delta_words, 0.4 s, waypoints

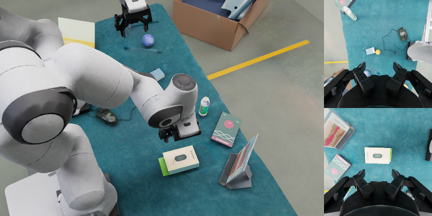R 63 930 496, 0 100 -1, -95 -1 -30, 85. L -109 757 882, 1 100 0, -93 1 -37, 85. Camera 1080, 0 83 56, 100 0 0

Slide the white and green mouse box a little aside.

R down 67 away 19 cw 1 tipright 1
